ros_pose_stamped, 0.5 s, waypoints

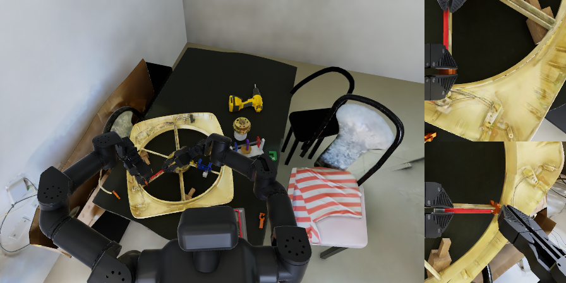R 499 210 93, -7 73 -68, 69 53 50, 6. L 426 302 109, -7 -6 -100, -61 79 -1, 8. Camera -105 -22 1185, 57 -1 -82, -4 -100 -2
right_pose: {position: {x: 0.4988, y: 0.2098, z: 0.0927}, orientation: {x: -0.326, y: -0.855, z: -0.361, w: 0.179}}
right_gripper: {position: 0.0063}
left_pose: {position: {x: 0.4259, y: 0.3016, z: 0.1086}, orientation: {x: 0.321, y: -0.946, z: 0.019, w: 0.041}}
left_gripper: {position: 0.0081}

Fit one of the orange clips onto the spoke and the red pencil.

right_pose: {position: {x: 0.4984, y: 0.2101, z: 0.0930}, orientation: {x: -0.325, y: -0.855, z: -0.361, w: 0.180}}
right_gripper: {position: 0.0000}
left_pose: {position: {x: 0.4327, y: 0.3076, z: 0.1104}, orientation: {x: 0.322, y: -0.935, z: 0.050, w: 0.137}}
left_gripper: {position: 0.0000}
